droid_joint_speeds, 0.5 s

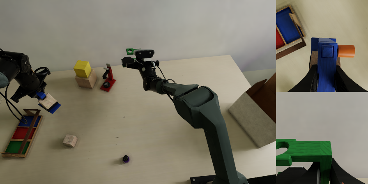R joints 23 139 -90 26 -34 -12, 614 -95 166, 97 16 -17, 13 -98 -13, 12. L joints 1 110 -88 12 65 -59, 412 345 178, 16 20 -97, 82 -57 2, 21. Camera 4 -34 723, 57 -5 -82, -9 -100 0

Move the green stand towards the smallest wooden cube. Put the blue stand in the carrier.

[0.56, -0.01, 0.05, 0.74, -0.26, -0.42, 1.00, 0.49, -0.05, 0.11, 0.06, 0.03, -0.30, 0.92]
